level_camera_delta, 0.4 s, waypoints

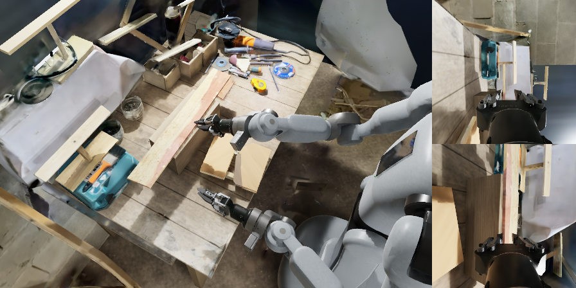R -80 974 709, -78 48 40, -43 -88 22, 22. L -62 982 434, -87 0 50, 0 -100 0, 34. Camera 1130, -1 84 54, 100 1 0

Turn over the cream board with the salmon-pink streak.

R523492488500500500517 L500500500500500500501
